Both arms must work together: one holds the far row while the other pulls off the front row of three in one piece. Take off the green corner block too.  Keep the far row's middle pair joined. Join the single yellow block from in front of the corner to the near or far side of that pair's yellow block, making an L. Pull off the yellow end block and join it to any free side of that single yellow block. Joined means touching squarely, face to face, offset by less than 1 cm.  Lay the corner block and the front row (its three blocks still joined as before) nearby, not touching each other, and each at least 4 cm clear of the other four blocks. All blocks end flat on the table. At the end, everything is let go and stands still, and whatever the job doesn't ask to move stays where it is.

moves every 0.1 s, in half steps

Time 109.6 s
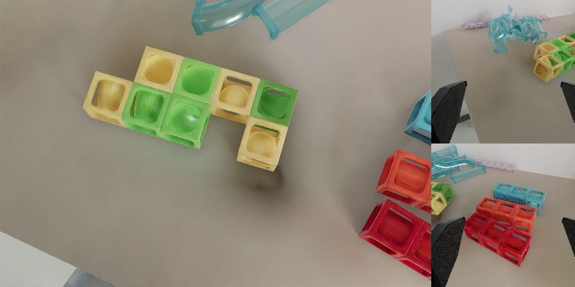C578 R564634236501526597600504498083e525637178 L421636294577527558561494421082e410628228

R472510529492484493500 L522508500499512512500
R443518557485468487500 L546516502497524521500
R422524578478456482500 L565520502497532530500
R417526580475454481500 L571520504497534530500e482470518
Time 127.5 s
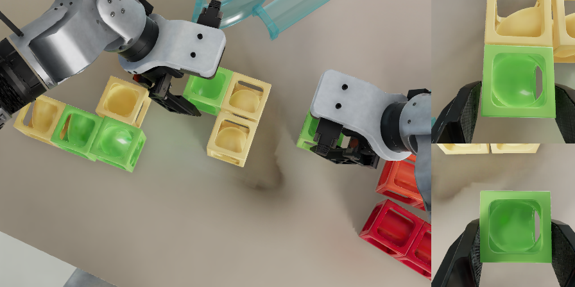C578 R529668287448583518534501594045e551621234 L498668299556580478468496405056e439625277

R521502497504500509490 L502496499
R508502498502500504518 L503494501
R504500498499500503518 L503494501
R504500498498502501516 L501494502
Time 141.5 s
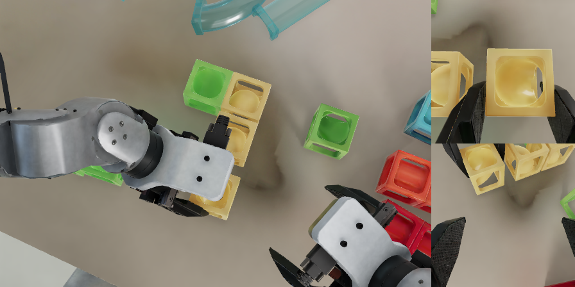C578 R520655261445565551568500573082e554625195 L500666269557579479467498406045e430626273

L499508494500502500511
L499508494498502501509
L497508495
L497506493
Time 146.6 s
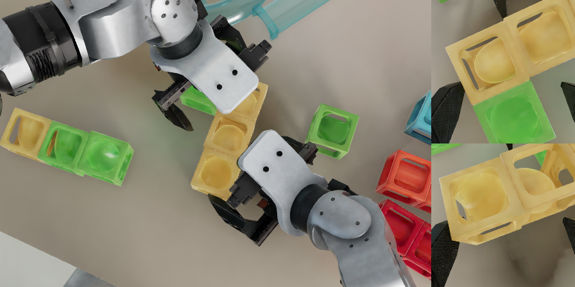C578 R504669277440566546566507575084e547637216 L501665294533590470428503431083e447613284

R525490528510510493500 L495510467488512503500
R525490528510510493500 L495510467489512505500
R524490526510510493500 L493510468489512505500
R517490507510510493500 L501510488489510505500
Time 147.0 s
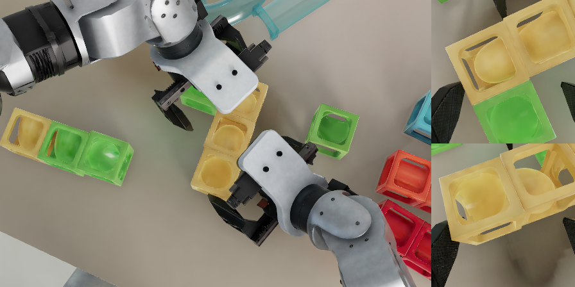C578 R504669277440566546566507575084e547637215 L501665294532590470428503431083e448613284

R509490487510510493500 L509510509489510505500
R507490483508508494500 L508508516491508504500
R502490486505504496500 L503506525
R507466488 L497474521
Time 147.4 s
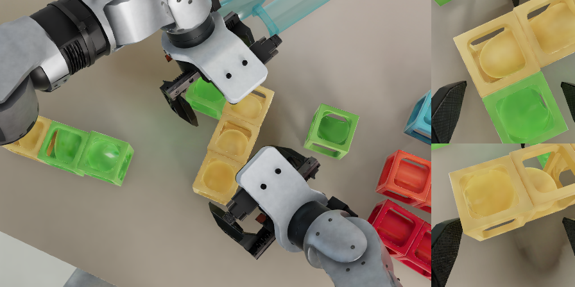C578 R505668274445566551569502572083e548637212 L502666296529588463424497435083e454614284

R519444489 L501446511
R546422502 L486422498
R567412519 L479416484
R553438519 L481444485
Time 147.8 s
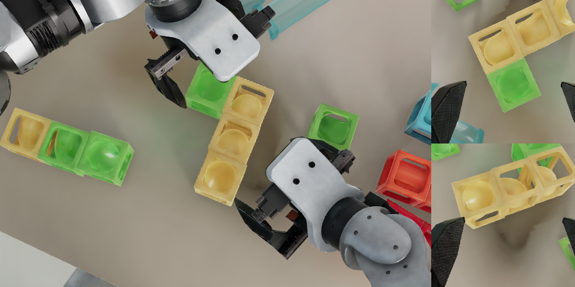C578 R512658274446567552569500572083e552632212 L500654298529589465425498433083e450608285

R526468512 L498476483
R504490505 L504496489
R504494505 L503498496
R504492505
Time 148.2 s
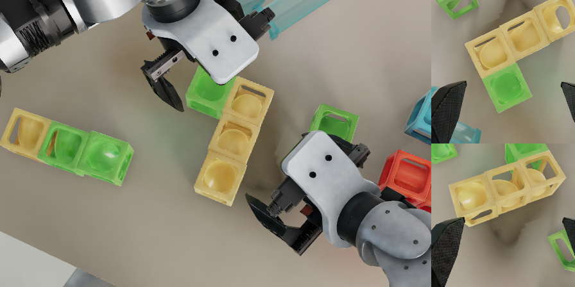C578 R514655275446566551569501572083e553630213 L499651296528589464424497435083e449607285

R504492505
R502494504
R504498503
hold
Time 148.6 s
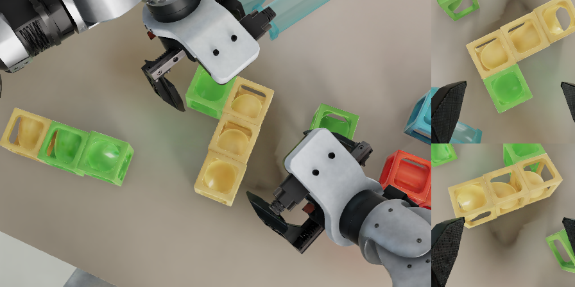C578 R515654276445566552570501572083e553630213 L499651296529589464424498435083e449607285

hold
hold
hold
hold
